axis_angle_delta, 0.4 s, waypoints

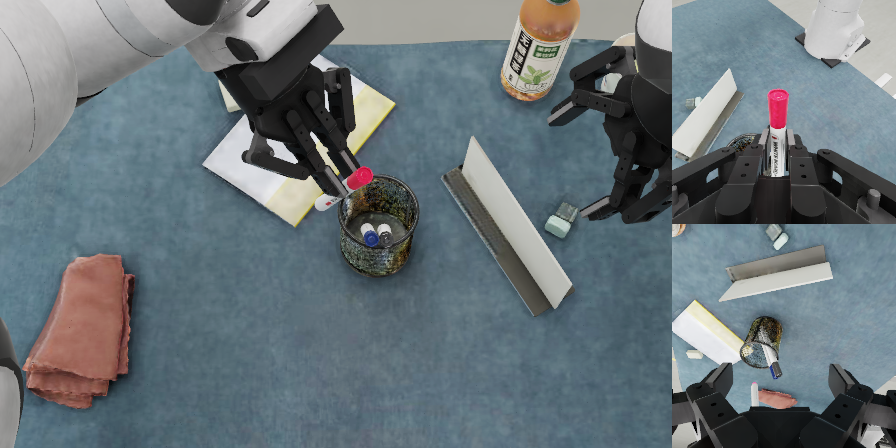R 386 -237 262, -2 46 -89, -96 -25 -10, 85. L 394 -21 233, -46 -51 -72, -76 65 3, 14. Camera 20 -17 1004, 38 0 -92, -1 -100 0

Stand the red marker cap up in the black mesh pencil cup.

right position: 0.0 0.0 0.0; gripper: 8.5
left position: 1.0 -4.4 0.2; rotation: -0.91 0.25 -0.34 10.2; gripper: 0.0
